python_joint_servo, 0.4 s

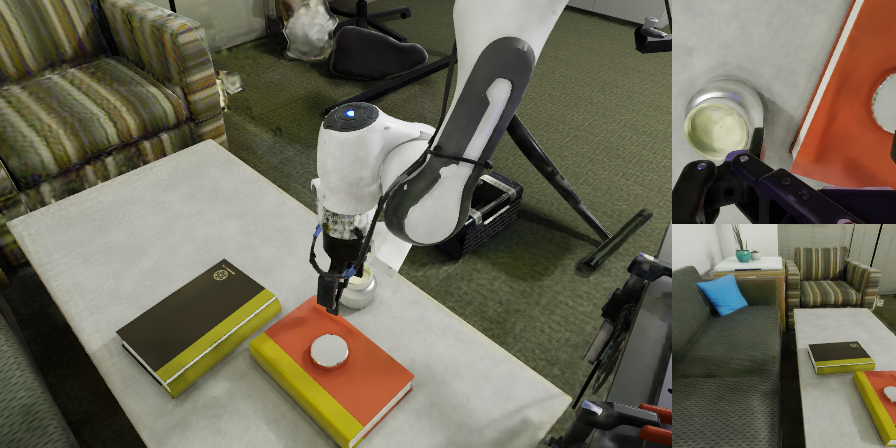R joints -24 69 18 -99 -59 161 27, 561 -13 109, 1 -1 -100, -17 99 -1, 89. Camera 236 446 756, 45 -60 -66, -80 -60 0
arm.servo_j([-0.425, 1.211, 0.310, -1.729, -1.023, 2.813, 0.475])
arm.gripper.move(0.089)

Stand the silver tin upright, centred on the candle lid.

arm.servo_j([-0.517, 1.256, 0.355, -1.634, -0.927, 2.740, 0.269])
